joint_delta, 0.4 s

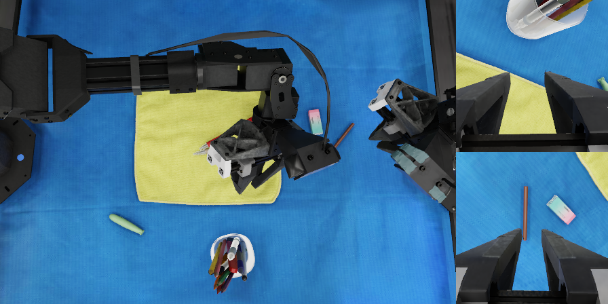R joints 1 -41 51 0 57 -53, 0 -249 167, 0 38 -93, 59 75 31, 15. L joints 6 40 -35 -37 97 65, -69 -40 148, -62 13 -77, -36 83 43, 26. Camera -162 4 791, 22 -1 -98, 1 -100 2

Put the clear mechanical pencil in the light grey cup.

R500500500500500500501 L497557415722504081501
